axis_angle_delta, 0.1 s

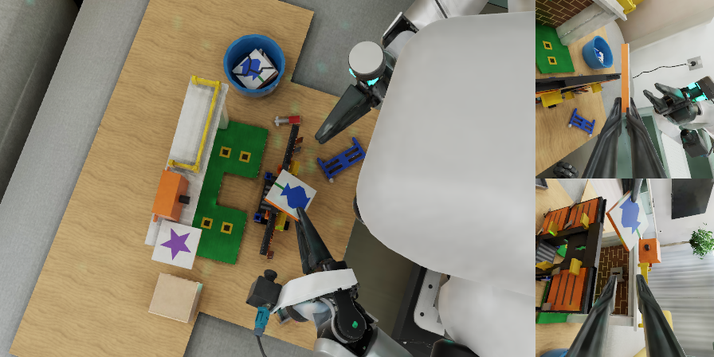R 196 -82 208, 44 88 -20, 30 7 95, 17. L 195 35 209, 58 -78 -23, -21 -42 88, 6. Camera 202 130 955, 6 -17 -98, -94 -34 0

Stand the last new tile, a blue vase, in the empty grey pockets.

right position: 0.4 0.3 0.4; rotation: -0.30 -0.83 0.47 9.6; gripper: 1.8
left position: 0.4 -0.2 0.3; rotation: 0.62 -0.39 -0.68 9.4; gripper: 0.0
